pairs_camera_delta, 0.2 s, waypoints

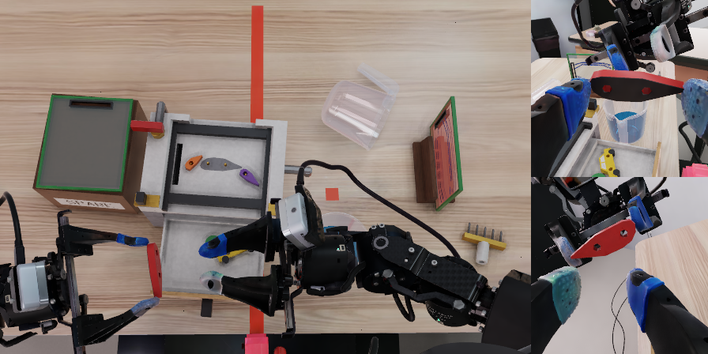R -65 94 645, -100 1 -8, -6 -77 64, 28. L -124 100 641, 97 -21 -7, 19 96 -22, 57. Camera 896, 0 -29 -96

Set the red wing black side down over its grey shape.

R: position x=-1 y=+1 z=+0 rotation rx=-9.5 ry=+2.5 rz=+1.2 grip=-1 | L: position x=+0 y=+0 z=+0 rotation rx=+0.0 ry=+0.0 rz=+0.0 grip=-10
